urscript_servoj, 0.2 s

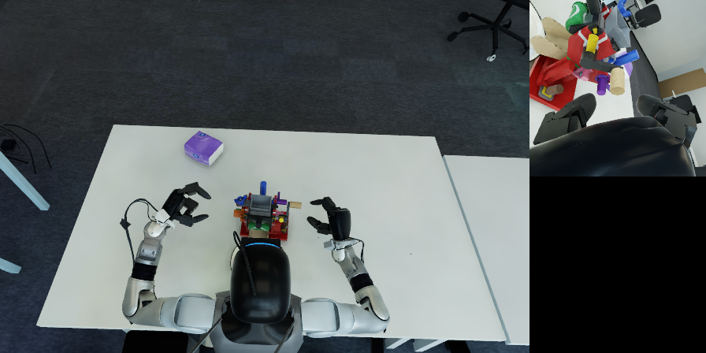R joints -13 -61 19 -4 4 -22 -39, 323 -156 179, 52 82 -25, 50 -5 86, 45, tips -16 57 131, -17 111 128, -50 43 60. L joints -13 59 11 -13 -50 8 -18, 284 152 255, -7 -100 -6, 91 -8 40, 41, tips 9 56 126, 11 106 132, 45 40 55. Camera -152 3 1053, 56 -1 -83, 2 -100 3
servoj([-0.2354, -1.0611, 0.3360, -0.0682, 0.0620, -0.3798, -0.6786]) # right
rq_move(134) # right
set_thumb([-0.016, 0.057, 0.131]) # right
set_index([-0.017, 0.111, 0.128]) # right
set_middle([-0.050, 0.043, 0.060]) # right
servoj([-0.2309, 1.0225, 0.1923, -0.2241, -0.8663, 0.1465, -0.3187]) # left
rq_move(145) # left
set_thumb([0.009, 0.056, 0.126]) # left
set_index([0.011, 0.106, 0.132]) # left
set_middle([0.045, 0.040, 0.055]) # left

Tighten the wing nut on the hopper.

rq_move(142) # right
set_thumb([-0.016, 0.056, 0.131]) # right
set_index([-0.018, 0.112, 0.128]) # right
servoj([-0.1976, 1.0393, 0.2086, -0.4284, -0.9820, 0.3912, 0.0046]) # left
rq_move(150) # left
set_index([0.010, 0.105, 0.132]) # left
